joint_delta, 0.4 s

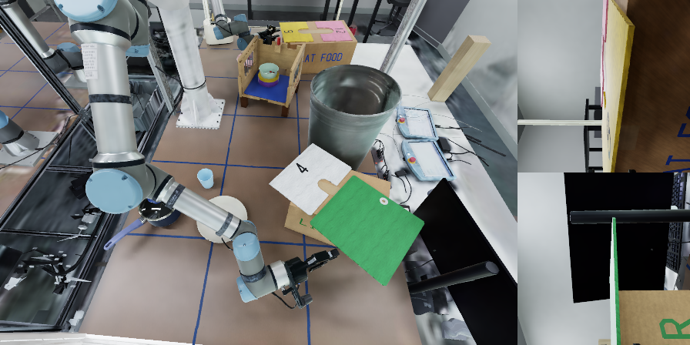R joints 83 -87 55 -132 261 -46, 647 -906 222, 91 41 1, 1 0 -100, 24. L joints -19 -82 -120 -49 328 -62, 455 598 227, 76 65 -4, -2 -4 -100, 30. Camera 413 -1126 991, -3 57 -82, 100 5 0

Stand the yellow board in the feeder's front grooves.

R500500500500500500499 L503480524539514473501
